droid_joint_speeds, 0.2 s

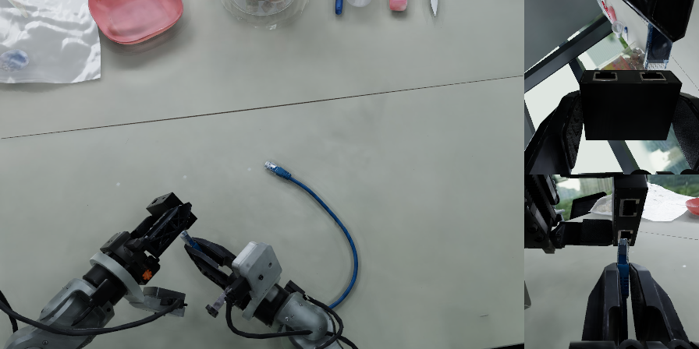R joints -13 -13 18 0 25 -1 29, 309 -1 69, 66 75 3, 74 -65 -17, 7. L joints -26 39 -27 -15 82 -13 -14, 342 21 107, 75 -64 -17, 24 50 -83, 56. Camera 79 -61 758, 43 -4 -90, -8 -100 1

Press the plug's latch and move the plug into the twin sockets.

[-0.05, 0.03, 0.01, 0.02, -0.01, 0.03, -0.03, 1.00, -0.01, 0.00, 0.00, 0.00, 0.00, -0.01, 0.01, 0.49]
